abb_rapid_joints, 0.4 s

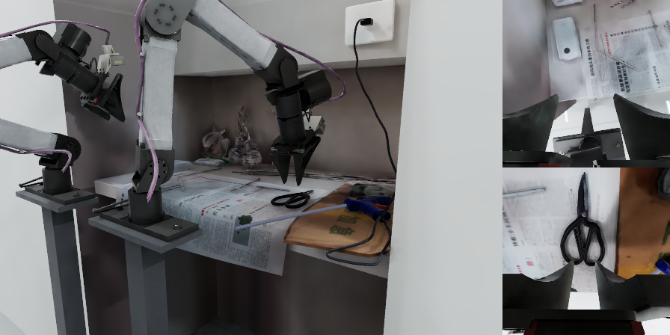R joints -29 96 64 -40 -9 -29, 295 -329 67, 35 -1 -94, 2 -100 2, 33. L joints 5 22 44 -56 11 7, 163 160 202, 82 -12 -56, -15 -99 0, 87. Camera -408 -727 258, 79 58 -20, 59 -81 0
T_ROB_R: MoveAbsJ [-29.2,95.5,63.7,-39.9,-9.4,-29.2], vmax, fine, tool0;
T_ROB_R: g_MoveTo 33.3;
T_ROB_L: MoveAbsJ [4.7,22.5,43.5,-56.1,10.8,7.4], vmax, fine, tool0;
T_ROB_L: g_MoveTo 87.0;

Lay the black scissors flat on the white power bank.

T_ROB_R: MoveAbsJ [-28.8,98.7,63.5,-37.4,-9.4,-29.4], vmax, fine, tool0;
T_ROB_R: g_MoveTo 32.0;
T_ROB_L: MoveAbsJ [4.6,22.5,43.5,-56.1,10.6,7.4], vmax, fine, tool0;
